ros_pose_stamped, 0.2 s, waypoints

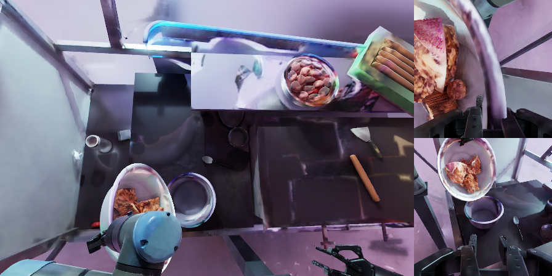R 251 -350 413, 27 72 -64, 94 -35 0, 34. L 336 247 406, -16 58 -80, -29 75 60, 17. Camera 473 18 993, 22 -8 -97, -2 -100 8
right_pose: {position: {x: 0.2507, y: -0.3498, z: 0.4133}, orientation: {x: -0.742, y: -0.518, z: -0.349, w: 0.242}}
right_gripper: {position: 0.0339}
left_pose: {position: {x: 0.3364, y: 0.2471, z: 0.4060}, orientation: {x: 0.167, y: -0.934, z: -0.314, w: 0.032}}
left_gripper: {position: 0.0168}

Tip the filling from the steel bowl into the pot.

right_pose: {position: {x: 0.2501, y: -0.3497, z: 0.4137}, orientation: {x: -0.742, y: -0.518, z: -0.349, w: 0.243}}
right_gripper: {position: 0.0337}
left_pose: {position: {x: 0.3406, y: 0.2355, z: 0.4093}, orientation: {x: 0.167, y: -0.928, z: -0.332, w: 0.031}}
left_gripper: {position: 0.0002}
